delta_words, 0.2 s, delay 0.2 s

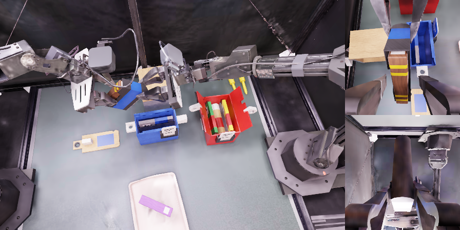R -92 514 325, -96 25 -13, 14 1 -99, 27. L -162 506 312, 48 86 15, 15 9 -99, 43. Camera 732, 0 90 44, 100 0 0

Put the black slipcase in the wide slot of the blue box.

R close 11 L left 3 down 2 away 1 tipright 4 open 1
